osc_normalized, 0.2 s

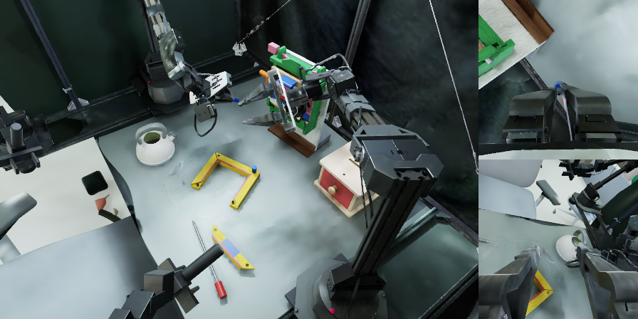R 19 -46 288, -81 46 -36, 25 83 49, 38. L 106 165 153, 69 -7 -72, -57 56 -60, 3. Camera -311 -529 794, 35 55 -76, 84 -55 -1

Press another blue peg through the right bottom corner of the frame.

[0.025, -0.003, -0.004, 0.003, -0.001, -0.002, -0.20, -0.035, -0.093, 0.049, 0.007, -0.104, -0.070, 1.00]
